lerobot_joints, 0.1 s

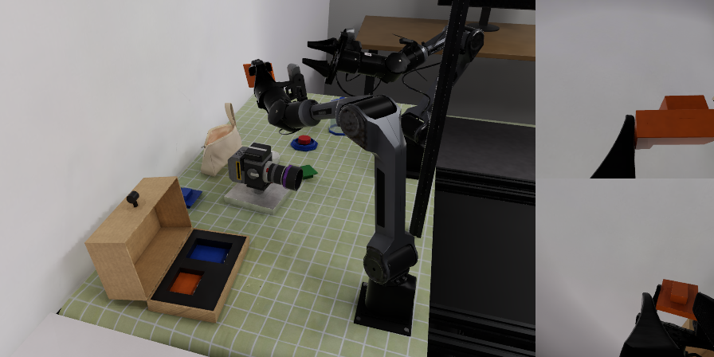R joints 46 56 -34 51 -40 28, 287 -148 379, 93 29 21, 26 -14 -96, 41. L joints -37 103 -74 32 -39 47, 395 -63 335, 51 -85 14, -13 -24 -96, 68. Camera 0 1059 745, 27 -81 -52, -95 -32 0
{"right_j1.pos": 46.4, "right_j2.pos": 56.1, "right_j3.pos": -33.9, "right_j4.pos": 50.5, "right_j5.pos": -39.8, "right_j6.pos": 28.4, "right_grip.pos": 41, "left_j1.pos": -36.8, "left_j2.pos": 103.0, "left_j3.pos": -73.5, "left_j4.pos": 32.1, "left_j5.pos": -38.9, "left_j6.pos": 47.0, "left_grip.pos": 68}

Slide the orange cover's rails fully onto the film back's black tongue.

{"right_j1.pos": 48.4, "right_j2.pos": 57.6, "right_j3.pos": -33.9, "right_j4.pos": 50.5, "right_j5.pos": -41.1, "right_j6.pos": 28.0, "right_grip.pos": 41, "left_j1.pos": -38.1, "left_j2.pos": 102.9, "left_j3.pos": -75.8, "left_j4.pos": 36.6, "left_j5.pos": -44.5, "left_j6.pos": 53.3, "left_grip.pos": 27}
